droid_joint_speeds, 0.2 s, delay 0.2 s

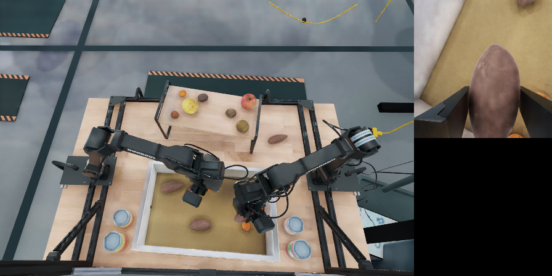R joints 22 94 63 -36 -14 3, -174 -129 104, -37 27 -89, 89 40 -24, 39. L joints -8 114 94 -51 0 17, -72 9 113, -5 -31 -95, 90 -42 9, 23. Camera -321 7 1013, 45 1 -89, 2 -100 0

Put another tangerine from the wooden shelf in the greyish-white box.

[0.14, 0.29, -0.14, 0.51, 0.00, 0.07, 0.59, -0.08, 0.02, -0.63, 0.88, 0.03, 0.00, 0.80]
